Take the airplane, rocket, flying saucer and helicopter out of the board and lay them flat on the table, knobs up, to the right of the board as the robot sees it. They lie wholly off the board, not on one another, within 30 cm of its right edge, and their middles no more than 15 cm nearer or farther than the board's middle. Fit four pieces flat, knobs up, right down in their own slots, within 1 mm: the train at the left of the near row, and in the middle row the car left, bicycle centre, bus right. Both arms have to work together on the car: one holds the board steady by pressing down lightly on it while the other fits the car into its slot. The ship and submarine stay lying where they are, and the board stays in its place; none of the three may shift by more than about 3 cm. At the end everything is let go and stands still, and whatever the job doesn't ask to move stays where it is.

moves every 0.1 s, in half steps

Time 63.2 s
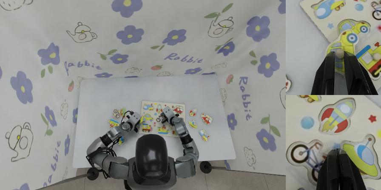C568 R538768320464579549579499561000e570728260 L500756312550573547570498429012e443718260

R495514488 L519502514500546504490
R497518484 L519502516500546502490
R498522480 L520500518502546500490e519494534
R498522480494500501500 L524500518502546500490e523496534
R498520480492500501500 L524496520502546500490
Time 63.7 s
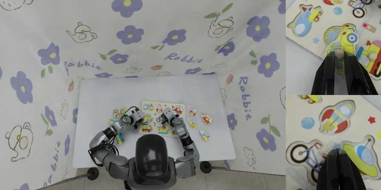C568 R538768320462576553579496562000e571728257 L507756314564573523536497407012e447715269

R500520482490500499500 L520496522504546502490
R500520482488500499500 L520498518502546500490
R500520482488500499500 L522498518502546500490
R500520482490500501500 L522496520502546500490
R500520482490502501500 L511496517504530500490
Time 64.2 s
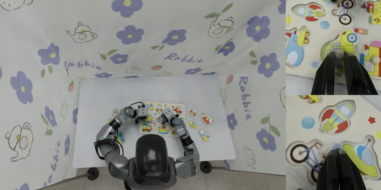C568 R538768320462576553578496562000e571728257 L513757315568573499502497400012e455714277

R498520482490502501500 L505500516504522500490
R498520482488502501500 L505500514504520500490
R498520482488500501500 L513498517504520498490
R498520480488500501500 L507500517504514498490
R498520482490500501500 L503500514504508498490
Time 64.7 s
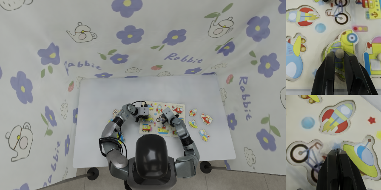C568 R538768320462576552578496562000e571728257 L514760316567573489487496401012e461715280

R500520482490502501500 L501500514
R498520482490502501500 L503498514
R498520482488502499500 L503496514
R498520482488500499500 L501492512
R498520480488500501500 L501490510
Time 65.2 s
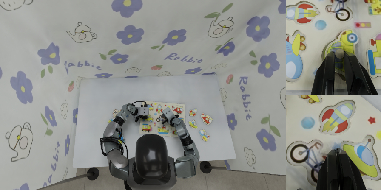C568 R538768320462577552578496562000e571728257 L514762316567573488486497401012e463715281

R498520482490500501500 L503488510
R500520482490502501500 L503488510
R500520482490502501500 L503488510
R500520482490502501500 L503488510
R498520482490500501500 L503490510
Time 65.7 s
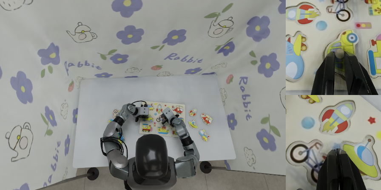C568 R538768320462576553578496562000e571728257 L514761317567573489486498401012e463715281

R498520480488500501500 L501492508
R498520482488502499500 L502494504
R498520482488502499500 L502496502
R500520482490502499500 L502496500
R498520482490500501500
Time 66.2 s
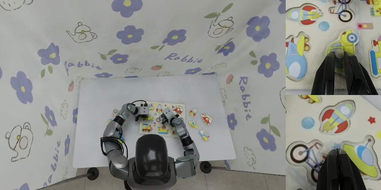C568 R538768320462577552578496562000e571728257 L514761318567573489486498401012e463715281

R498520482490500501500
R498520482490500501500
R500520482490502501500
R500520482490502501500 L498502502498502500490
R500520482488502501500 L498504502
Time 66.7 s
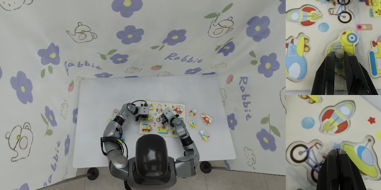C568 R538768320462576553578496562000e571728257 L514760318568573489486498401012e463715281

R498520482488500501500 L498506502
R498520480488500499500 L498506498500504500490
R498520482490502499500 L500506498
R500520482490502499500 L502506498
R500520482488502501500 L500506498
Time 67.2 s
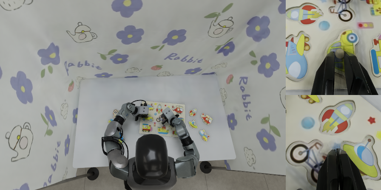C568 R538768320462576553578496562000e571728257 L514761318568572488485498401012e464715281

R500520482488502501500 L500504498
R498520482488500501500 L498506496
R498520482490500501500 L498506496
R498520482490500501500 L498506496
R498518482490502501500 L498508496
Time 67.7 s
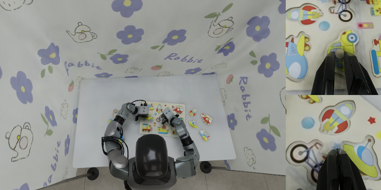C568 R538768320462576553578496562000e571728257 L514761318568572488485498401012e464715281

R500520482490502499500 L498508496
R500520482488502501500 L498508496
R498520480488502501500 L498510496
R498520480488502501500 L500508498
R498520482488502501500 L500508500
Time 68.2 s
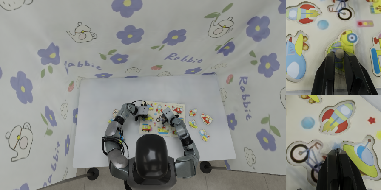C568 R538768320462576553578496562000e571728257 L514762318568572487484498401012e465715281

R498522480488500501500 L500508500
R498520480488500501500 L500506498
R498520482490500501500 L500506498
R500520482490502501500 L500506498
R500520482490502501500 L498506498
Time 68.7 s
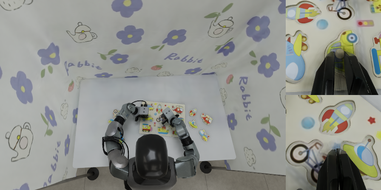C568 R538768320462576553578496562000e571728257 L514762317568573487484498401012e465716281

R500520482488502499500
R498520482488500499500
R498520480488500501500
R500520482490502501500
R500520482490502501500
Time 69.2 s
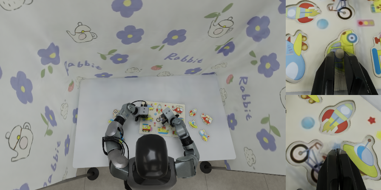C568 R538768320462576552578496562000e571728257 L514763317568573487484498401012e465716281

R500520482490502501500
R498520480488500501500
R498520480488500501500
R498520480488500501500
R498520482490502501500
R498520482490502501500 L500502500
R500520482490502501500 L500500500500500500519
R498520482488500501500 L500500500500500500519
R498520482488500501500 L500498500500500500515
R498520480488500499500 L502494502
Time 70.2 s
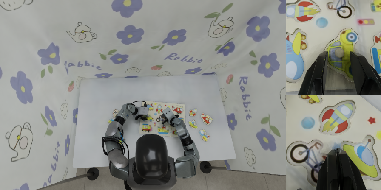C568 R538768320462576552578496562000e571728257 L514763317567573487484497401029e465716281

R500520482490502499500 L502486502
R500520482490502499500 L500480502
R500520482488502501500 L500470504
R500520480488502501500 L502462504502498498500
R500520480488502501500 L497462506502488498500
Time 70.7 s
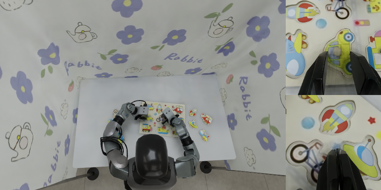C568 R538768320462576552578496562000e571728257 L513760317566574488485497401029e462714281

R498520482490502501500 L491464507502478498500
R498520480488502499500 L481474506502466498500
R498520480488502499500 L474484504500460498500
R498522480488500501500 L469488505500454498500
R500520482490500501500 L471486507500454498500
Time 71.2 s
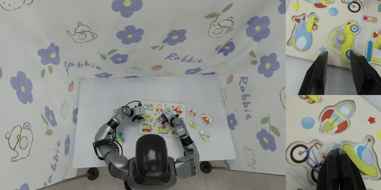C568 R538768320463576553579496562000e571729257 L506758318565576506512498401029e452713276

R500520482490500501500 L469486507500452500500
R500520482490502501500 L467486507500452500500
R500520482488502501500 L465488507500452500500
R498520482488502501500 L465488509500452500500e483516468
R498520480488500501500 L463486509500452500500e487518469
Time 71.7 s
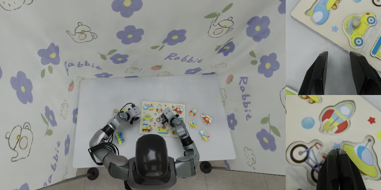C568 R538768320462576553578496562000e571728257 L498758319556578527546497411029e446714269

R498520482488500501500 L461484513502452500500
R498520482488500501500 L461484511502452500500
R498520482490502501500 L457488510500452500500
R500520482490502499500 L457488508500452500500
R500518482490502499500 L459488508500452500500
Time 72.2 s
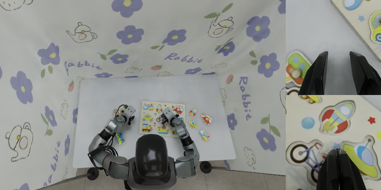C568 R538768320462576553578496562000e571728257 L489758321543579543572498431029e445718264

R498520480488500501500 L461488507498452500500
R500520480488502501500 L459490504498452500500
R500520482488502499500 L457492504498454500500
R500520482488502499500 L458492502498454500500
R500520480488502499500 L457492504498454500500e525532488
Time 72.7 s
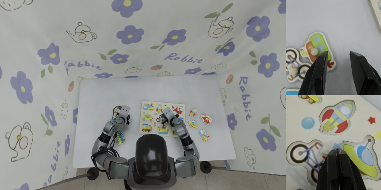C568 R538768320463576552579496562000e571728257 L479757322522581554593499463029e448724260

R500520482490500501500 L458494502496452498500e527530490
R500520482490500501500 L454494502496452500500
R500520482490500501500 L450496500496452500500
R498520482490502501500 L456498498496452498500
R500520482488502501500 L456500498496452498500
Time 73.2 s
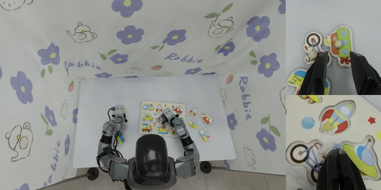C568 R538768320462576553578496562000e571728257 L470757323501583556600499498029e453729259

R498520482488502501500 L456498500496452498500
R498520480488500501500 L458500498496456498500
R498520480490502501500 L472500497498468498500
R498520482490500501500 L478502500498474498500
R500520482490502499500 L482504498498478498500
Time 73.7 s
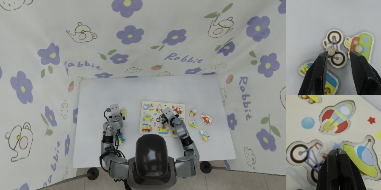C568 R538768320462576553578496562000e571729257 L462757323486584552597500525029e457731259

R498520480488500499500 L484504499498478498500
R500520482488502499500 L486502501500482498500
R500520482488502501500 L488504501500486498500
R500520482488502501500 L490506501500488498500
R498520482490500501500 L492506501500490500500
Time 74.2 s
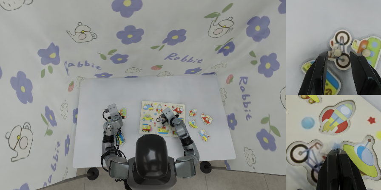C568 R538768320463576553578496562000e571728257 L459758322482585550593499536029e458732259

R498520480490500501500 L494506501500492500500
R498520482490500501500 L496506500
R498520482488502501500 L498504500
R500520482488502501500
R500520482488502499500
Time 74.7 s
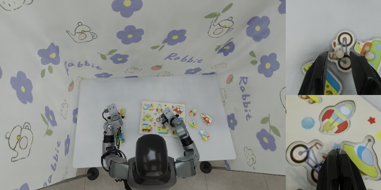C568 R538768320462576553578496562000e571729257 L458759323480585549592499539029e458732259

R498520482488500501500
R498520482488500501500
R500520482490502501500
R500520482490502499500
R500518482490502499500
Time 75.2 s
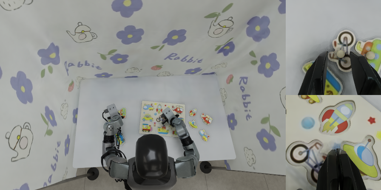C568 R538768320462576553578496562000e571728257 L458760322480585549592499539029e458732259

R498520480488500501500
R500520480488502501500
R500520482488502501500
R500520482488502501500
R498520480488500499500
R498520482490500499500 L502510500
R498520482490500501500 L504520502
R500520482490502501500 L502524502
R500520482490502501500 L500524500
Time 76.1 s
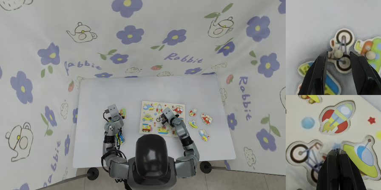C568 R538768320462576553578496562000e571728257 L459762323480585549592499539029e459733258

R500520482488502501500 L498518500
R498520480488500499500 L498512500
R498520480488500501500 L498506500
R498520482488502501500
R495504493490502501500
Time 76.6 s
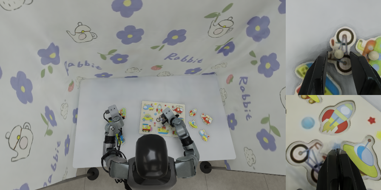C568 R538768320462577552578496562000e571728257 L459764323480585549592499539029e459733258

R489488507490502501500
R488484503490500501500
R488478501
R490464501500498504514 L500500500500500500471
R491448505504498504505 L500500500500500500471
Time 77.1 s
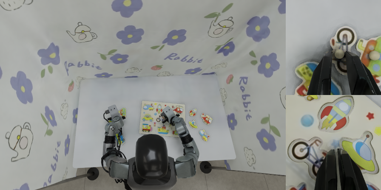C568 R540766319466581547580499560005e571727260 L459764323480585549592499539014e459733258

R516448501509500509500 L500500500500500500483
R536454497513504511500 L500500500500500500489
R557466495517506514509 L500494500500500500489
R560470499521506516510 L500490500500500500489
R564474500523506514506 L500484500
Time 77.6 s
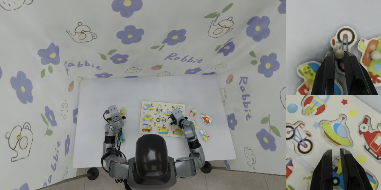C568 R551762316466578552583500555009e577726253 L458764322479585549592500539012e459733257

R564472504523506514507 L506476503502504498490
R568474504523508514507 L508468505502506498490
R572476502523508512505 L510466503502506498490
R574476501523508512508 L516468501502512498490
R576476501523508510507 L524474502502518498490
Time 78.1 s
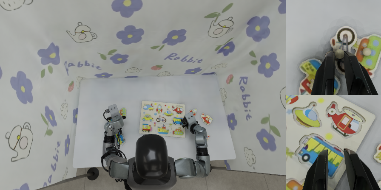C568 R569761314465568564588500548021e581724241 L460759322482585549594500535012e459732259

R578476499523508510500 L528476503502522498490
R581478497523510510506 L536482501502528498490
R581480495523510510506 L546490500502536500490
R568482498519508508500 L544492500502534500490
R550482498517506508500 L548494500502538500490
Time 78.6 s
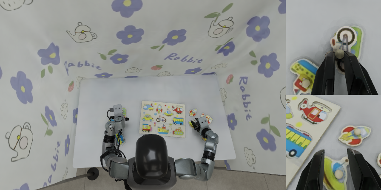C568 R585760312467559574591500541028e582723237 L468757322492585552599500515012e458731260

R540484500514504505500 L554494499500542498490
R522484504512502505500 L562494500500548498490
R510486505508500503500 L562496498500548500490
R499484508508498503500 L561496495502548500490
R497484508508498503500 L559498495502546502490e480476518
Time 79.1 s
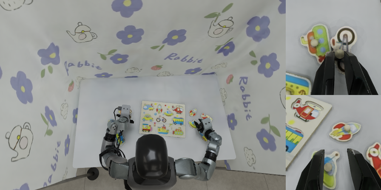C568 R589760311467557576592500540028e582722237 L481757321512585552598498481012e456729263

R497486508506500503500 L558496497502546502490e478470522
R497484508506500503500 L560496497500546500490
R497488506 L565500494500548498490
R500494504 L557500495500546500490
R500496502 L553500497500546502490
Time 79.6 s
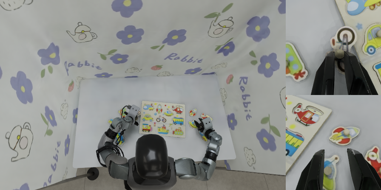C568 R589758312467554577592500540028e582722237 L495756320530584545585497448012e454724268

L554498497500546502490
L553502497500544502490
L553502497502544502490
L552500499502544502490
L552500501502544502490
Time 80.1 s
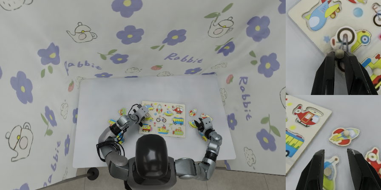C568 R589758312467554577592500540028e582722237 L508757318544584531562497421012e456718275

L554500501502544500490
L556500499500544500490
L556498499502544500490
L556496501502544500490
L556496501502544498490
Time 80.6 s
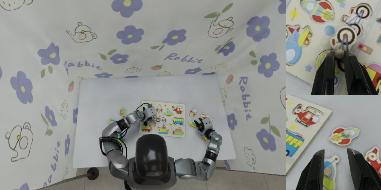C568 R589758312467554577592500540028e582722237 L521757316552584514531497405012e462713282

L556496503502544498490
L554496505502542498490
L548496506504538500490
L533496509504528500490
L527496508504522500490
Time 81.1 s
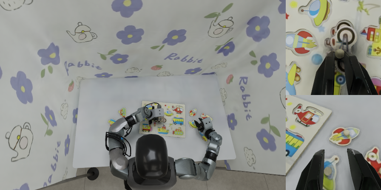C568 R589758312467554577592500540028e582722237 L531758314554584498502496400012e471710286

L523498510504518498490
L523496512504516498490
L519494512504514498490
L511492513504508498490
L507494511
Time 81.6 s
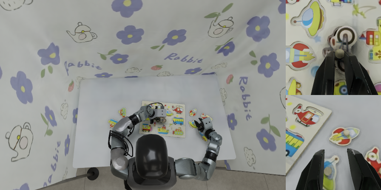C568 R589758312467554577592500540028e582722237 L535760314553584492491496400012e476710287

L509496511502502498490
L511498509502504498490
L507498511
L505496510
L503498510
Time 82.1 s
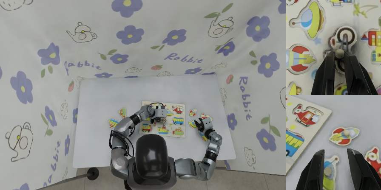C568 R589758312467554577592500540028e582722237 L536761314553584491489497401012e478710286

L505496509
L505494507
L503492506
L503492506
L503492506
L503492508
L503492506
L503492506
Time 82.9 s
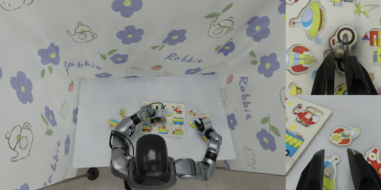C568 R589758312467554577592500540028e582722237 L536761314553584491489497401012e478710286

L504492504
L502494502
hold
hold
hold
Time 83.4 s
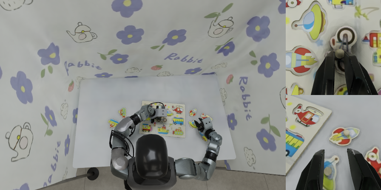C568 R589758312467554577592500540028e582722237 L536760314554584492489497401012e478710287

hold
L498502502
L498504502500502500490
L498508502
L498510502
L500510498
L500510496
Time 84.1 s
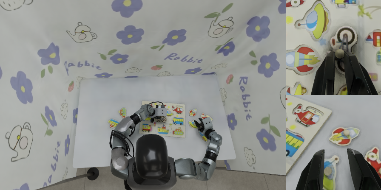C568 R589758312467554577592500540028e582722237 L536761316554584492489498401012e479710286

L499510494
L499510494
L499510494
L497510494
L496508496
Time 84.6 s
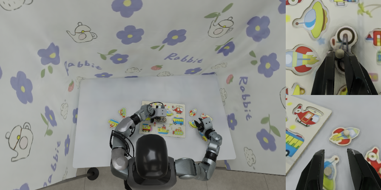C568 R589758312467554577592500540028e582722237 L536762315554584492488498401012e479710286

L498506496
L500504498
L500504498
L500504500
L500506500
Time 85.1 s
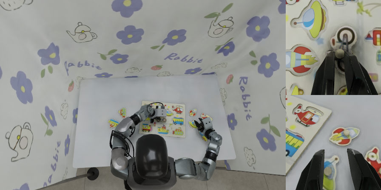C568 R589758312467554577592500540028e582722237 L536762315554584492488498401012e479711286

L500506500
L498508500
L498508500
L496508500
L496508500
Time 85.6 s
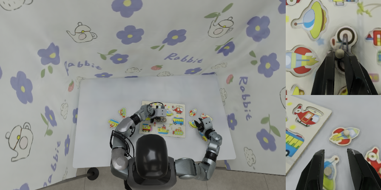C568 R589758312467554577592500540028e582722237 L536762315555583491487498401012e479711286

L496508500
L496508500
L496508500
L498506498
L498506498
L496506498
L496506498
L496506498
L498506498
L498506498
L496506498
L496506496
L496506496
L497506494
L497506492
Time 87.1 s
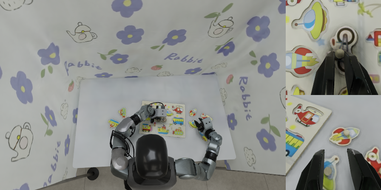C568 R589758312467554577592500540028e582722237 L536762315554584492488499401012e479711286

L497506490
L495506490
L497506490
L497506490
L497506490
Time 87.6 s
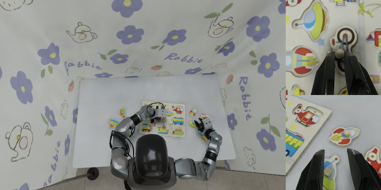C568 R589758312467554577592500540028e582722237 L536762315554584494488500401012e478711286

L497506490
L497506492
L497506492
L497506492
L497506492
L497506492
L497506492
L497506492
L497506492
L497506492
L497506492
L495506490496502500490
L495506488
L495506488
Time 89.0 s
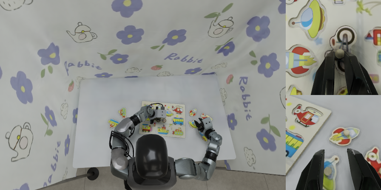C568 R589758312467554577592500540028e582722237 L536763314554584493487499401012e478711286

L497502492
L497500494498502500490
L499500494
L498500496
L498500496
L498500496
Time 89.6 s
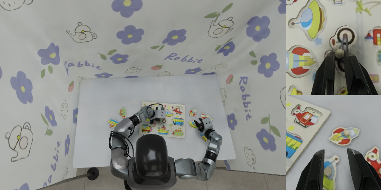C568 R589758312467554577592500540028e582722237 L536763313554584492487499401012e477712286

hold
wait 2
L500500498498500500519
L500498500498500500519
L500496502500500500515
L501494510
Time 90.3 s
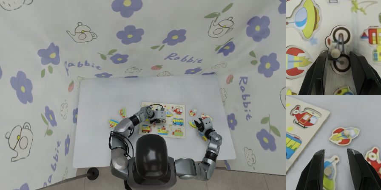C568 R589758312467554577592500540028e582722237 L535763312554584488485496401029e477711286

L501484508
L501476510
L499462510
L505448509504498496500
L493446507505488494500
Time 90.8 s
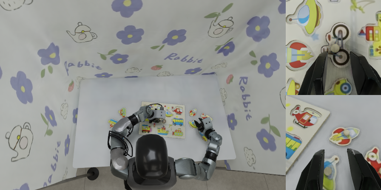C568 R589758312467554577592500540028e582722237 L533760312552585490488495401029e474710286

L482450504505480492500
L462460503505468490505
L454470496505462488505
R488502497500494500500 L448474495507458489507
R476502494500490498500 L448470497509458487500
